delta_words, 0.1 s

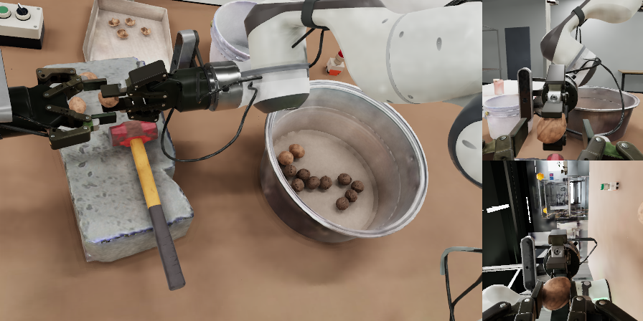R -66 607 466, -94 -1 -34, 0 100 -1, 34. L -67 608 463, 94 0 35, 35 0 -94, 66. Camera 847, 22 83 52, 97 -25 0

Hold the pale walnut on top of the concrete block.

R right 1 tipaway 0 close 34 L right 0 tipaway 0 open 1
